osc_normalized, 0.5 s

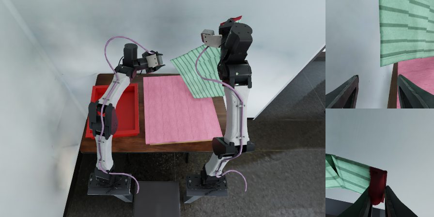R 445 -254 625, 98 -19 5, 3 36 93, 14. L 537 -5 355, 47 -86 -21, -74 -25 -63, 48. Camera -169 -3 1009, 53 -1 -85, 1 -100 2

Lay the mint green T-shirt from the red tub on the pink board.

[0.000, 0.000, 0.000, 0.000, 0.000, 0.000, 1.00, 0.017, -0.061, -0.015, 0.000, 0.002, 0.004, -0.07]
